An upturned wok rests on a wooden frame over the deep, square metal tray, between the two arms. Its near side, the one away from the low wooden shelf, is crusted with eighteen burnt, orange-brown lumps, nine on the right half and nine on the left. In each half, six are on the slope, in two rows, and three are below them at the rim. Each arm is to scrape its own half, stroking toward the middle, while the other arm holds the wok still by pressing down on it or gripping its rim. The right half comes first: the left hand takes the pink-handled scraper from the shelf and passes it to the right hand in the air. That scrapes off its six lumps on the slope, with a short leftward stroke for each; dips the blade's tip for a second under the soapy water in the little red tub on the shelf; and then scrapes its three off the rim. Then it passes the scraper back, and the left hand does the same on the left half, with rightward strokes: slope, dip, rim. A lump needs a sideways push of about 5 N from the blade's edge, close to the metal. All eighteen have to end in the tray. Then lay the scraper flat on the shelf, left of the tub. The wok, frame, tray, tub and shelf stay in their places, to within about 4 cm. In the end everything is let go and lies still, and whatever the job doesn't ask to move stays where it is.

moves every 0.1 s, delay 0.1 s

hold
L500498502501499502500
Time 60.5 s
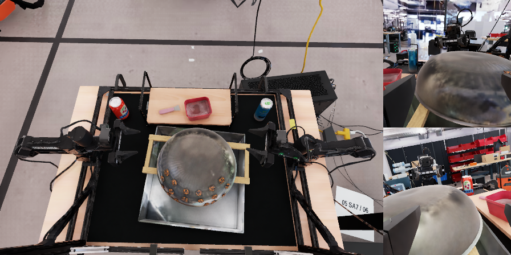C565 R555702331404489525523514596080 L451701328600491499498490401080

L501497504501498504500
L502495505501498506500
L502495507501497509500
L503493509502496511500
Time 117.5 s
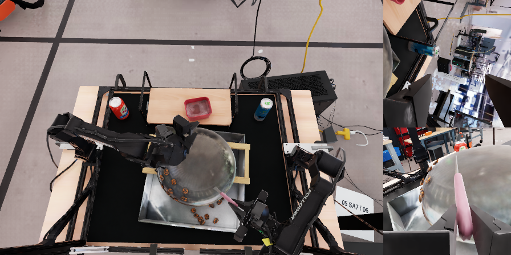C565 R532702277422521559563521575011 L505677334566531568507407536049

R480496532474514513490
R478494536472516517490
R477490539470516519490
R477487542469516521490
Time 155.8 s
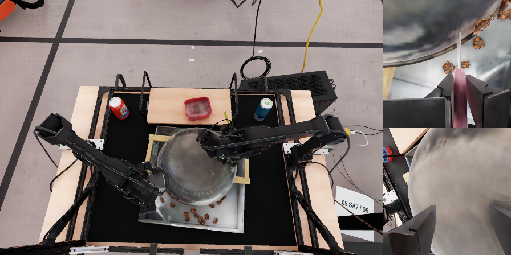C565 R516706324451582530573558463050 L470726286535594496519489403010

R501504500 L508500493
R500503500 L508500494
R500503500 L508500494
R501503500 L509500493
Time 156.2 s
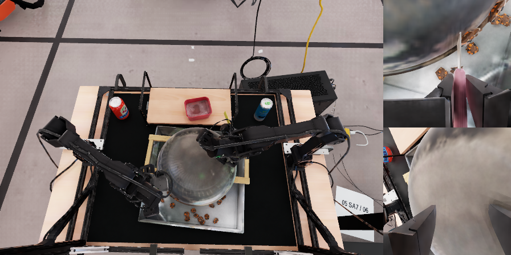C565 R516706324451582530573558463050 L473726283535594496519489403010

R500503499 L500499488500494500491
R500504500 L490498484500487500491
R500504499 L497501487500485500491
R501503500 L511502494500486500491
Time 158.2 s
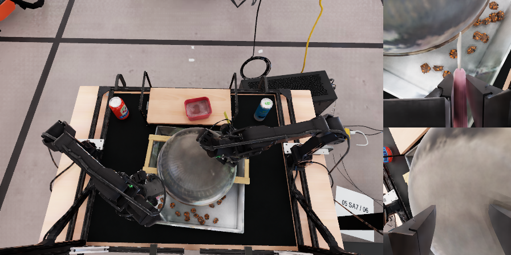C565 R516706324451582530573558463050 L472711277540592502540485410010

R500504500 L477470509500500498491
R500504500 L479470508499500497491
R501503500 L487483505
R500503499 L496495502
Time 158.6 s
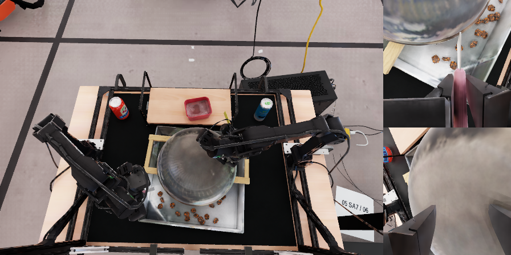C565 R516706324451582530573558463050 L463699280543590501539483410010

R500504499
R501504499
R501503500
R500503500
R500504499
R501504499
R500503499
R500504500
R500503500
R501503500 L503500503500498500491
R501504500 L511501512500492499491
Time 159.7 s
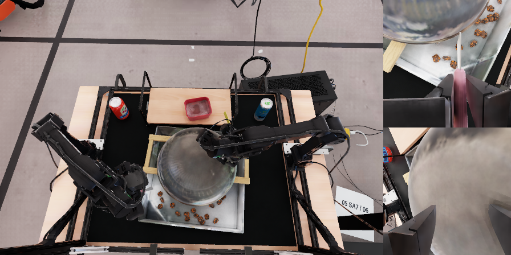C565 R516706324451582530573558463050 L463699281543590501540482410010

R500504499 L521502525500484498491
R500503500 L530503540500476498491
R501504499 L536503554500470497491
R501503500 L537505567501464496491
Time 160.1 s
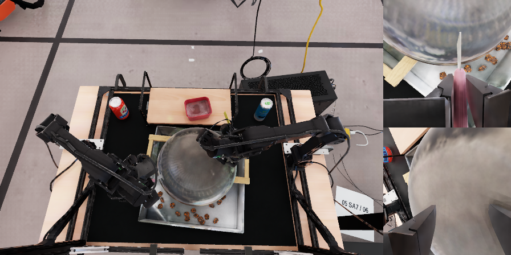C565 R516706324451582530573558463050 L475700296543589515564481426010

R500503499 L534506580502460494491
R500504499 L529507590502457494491
R500503499 L521507598502455493491
R501504500 L510508603503455493491
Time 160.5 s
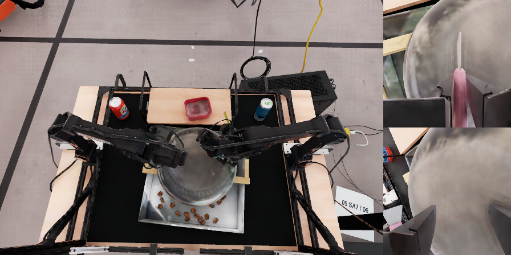C565 R516706324451582530573558463050 L487703327536586537591477466010

R500504499 L499508604504456493491
R500504500 L488508602505457493491
R500503500 L478508596506460494491
R501503500 L472507586506464494491
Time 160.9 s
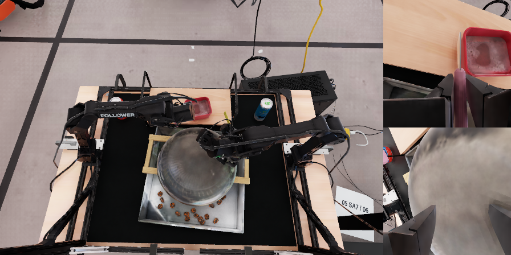C565 R516706324451582530573558463050 L486706369513580558592468523010

R501504499 L470506573505469495491
R500504499 L471505559505474496491
R500503500 L476504542504481497491
R501503500 L485502524502489498491
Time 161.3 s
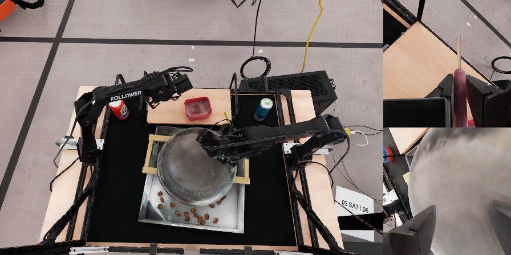C565 R516706324451582530573558463050 L474709397492576565573460555010

R500503500 L495501509501495499491
R500504499
R501504500
R500503500
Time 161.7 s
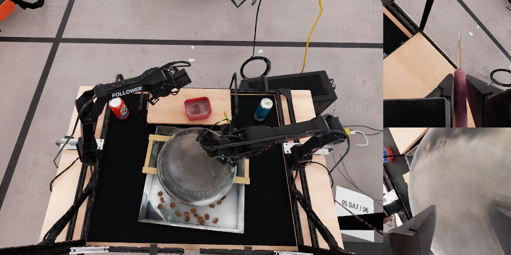C565 R516706324451582530573558463050 L472709402489575565569458559010

R500504500
R501504500
R501504500
R501504499
R500503499
R500503500 L502509501
R500503500 L507531504499500502491
R501504500 L510554507499499504491
R501504499 L509567506499499504491
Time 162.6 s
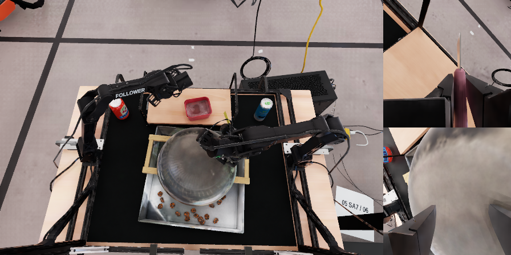C565 R516706324451582530573558463050 L474717402488575565569460560010

R500504499 L506564504500499503491
R500503500 L502543502
R501503500 L499518501
R501504500 L500502501
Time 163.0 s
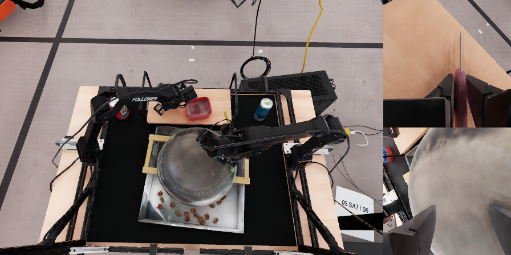C565 R516706324451582530573558463050 L476739404484575564570463561010

R501504500
R500503500
R500504500
R500503499
R501503499
R500504500
R501504500
R501503500
R500504500 L500501500500500500523
R500504500 L500500500500500500523
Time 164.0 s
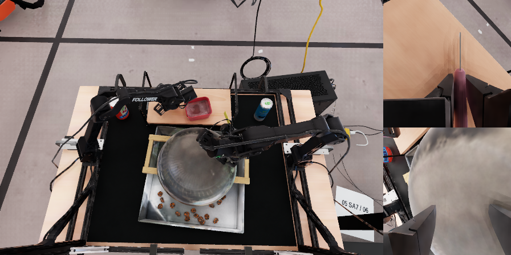C565 R516705324451582530573558463050 L476738404484575565570462561013

R501503499 L500500500500500500518
R500504500
R500504500
R501503500
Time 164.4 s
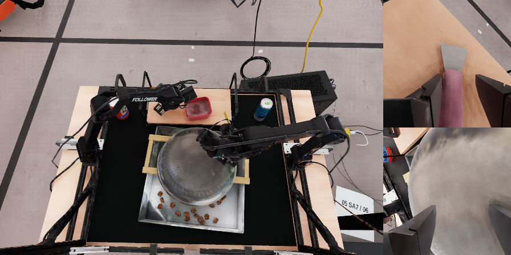C565 R516706324451582530573558463050 L476738404484575565570462561031

R501503499
R500504499
R500503500
R500500500 L500497500
R501497500 L500493500
R503489499 L500485500
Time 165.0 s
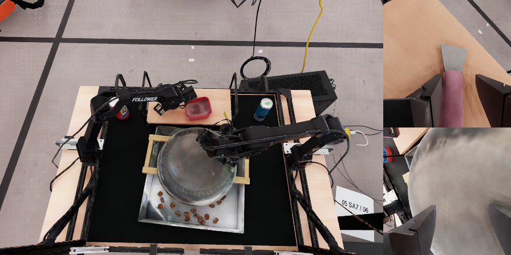C565 R516706324452582530573557463050 L475737404484575565570463561031

R504480500 L501478500
R507474501 L501472500
R509472501 L500469501
R512470501 L500467500
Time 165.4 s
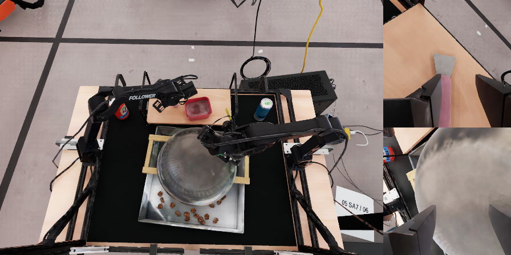C565 R518698323452583529574556463050 L476729404484575565570463561031

R512471500 L500468499
R510476500 L500474500
R507482501 L499481501
R504491500 L500490500
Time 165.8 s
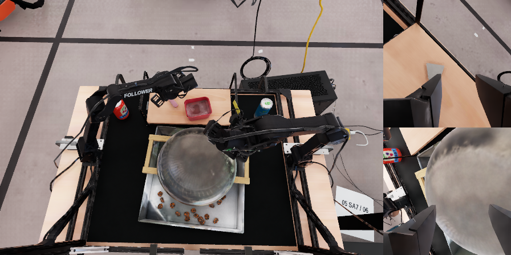C565 R522687323452582529574556463050 L476717404484575565570462561031

R500497500 L500496500
hold
hold
hold
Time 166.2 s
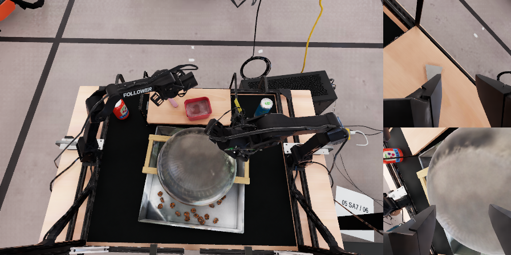C565 R522686323452583529574556463050 L476716404484575565570463561031

hold
hold
hold
hold
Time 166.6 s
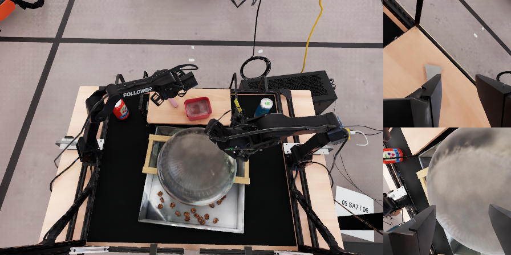C565 R522686323452583529574556463050 L476716404484575565570462561031

hold
hold
hold
hold
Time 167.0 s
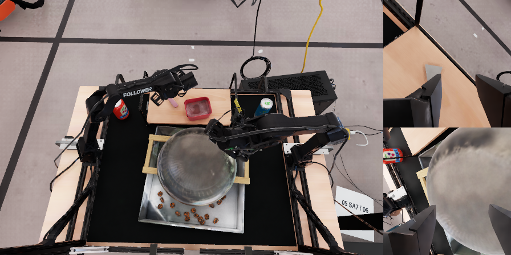C565 R522686323452583529574556463050 L476716404484575565570462561031

hold
hold
hold
hold
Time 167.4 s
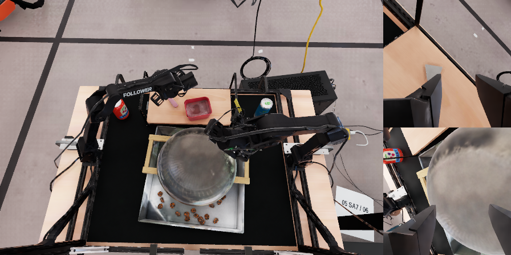C565 R522686323452583529574556463050 L476716404484575565570462561031

done
